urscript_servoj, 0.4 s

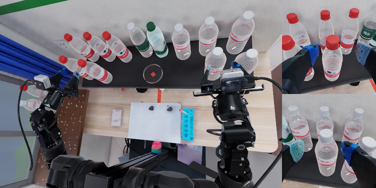R joints -1 43 32 123 56 3 -56, 343 -272 414, 96 11 -24, 11 -99 0, 55. L joints 4 -53 -33 122 -66 -3 52, 343 256 426, 95 -22 -24, -22 -97 -1, 55. Camera 151 -212 897, 20 34 -92, 8 -94 -33
servoj([-0.0170, 0.7485, 0.5660, 2.1529, 0.9756, 0.0443, -0.9809]) # right
rq_move(105) # right
servoj([0.0704, -0.9177, -0.5793, 2.1227, -1.1511, -0.0446, 0.9090]) # left
rq_move(105) # left

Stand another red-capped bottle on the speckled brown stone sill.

rq_move(102) # right
servoj([0.0703, -0.9102, -0.5746, 2.1176, -1.1492, -0.0366, 0.9286]) # left
rq_move(102) # left
